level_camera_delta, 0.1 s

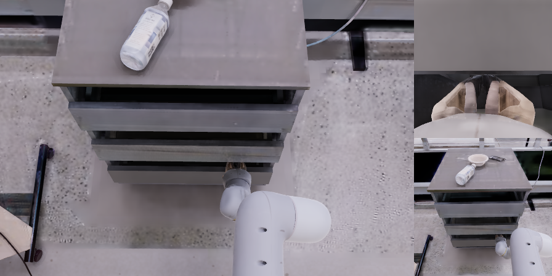R 98 1476 561, 0 56 83, -100 -1 0, 0. Camera 1693, 0 92 40, 100 0 0

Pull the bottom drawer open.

R499504502500500500500
